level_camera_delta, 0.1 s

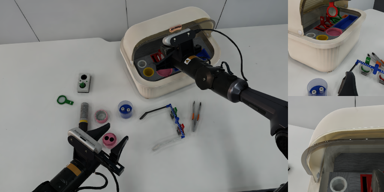R 68 657 489, -47 47 75, 87 10 49, 6. L -78 654 202, 59 26 77, 80 -7 -59, 57. Camera 896, 0 90 44, 100 0 0

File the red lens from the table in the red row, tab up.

R521538514515510497497 L480500490505498507501
